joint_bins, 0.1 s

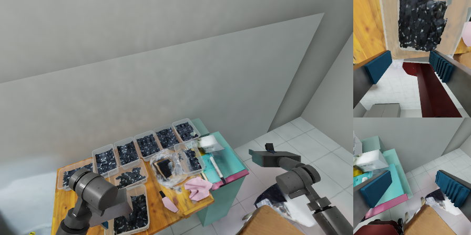R joints 114 -88 73 77 -6 -53 -157, 517 -380 121, 74 0 -67, -4 -100 -4, 74. L joints -89 -108 131 -117 18 127 -48, 256 228 124, 0 0 -100, 29 -96 0, 65. Torso joints 222. Base. Camera 60 -3 786, 74 0 -68, -3 -100 -4

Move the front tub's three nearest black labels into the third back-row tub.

128 128 128 128 128 128 128 255 128 128 128 128 128 128 128 220 128 132 128 127
